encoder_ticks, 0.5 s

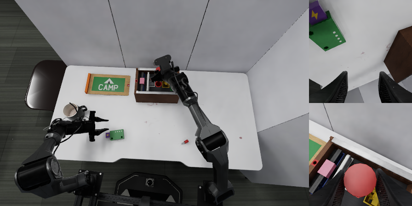R joints 31 128 -121 -1 42 -1, 533 -10 242, 64 36 -68, 49 -87 0, 36. L joints 24 88 -35 -61 59 -18, 266 245 131, 32 -66 -68, 92 4 39, 37. Camera 52 -18 996, 37 3 -93, 7 -100 0
2396,3500,672,2039,2529,2041,36,2319,3044,1651,1356,2716,1847,37

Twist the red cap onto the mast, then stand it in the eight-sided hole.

2398,3508,693,2030,2509,2050,0,2319,3044,1651,1356,2716,1847,38
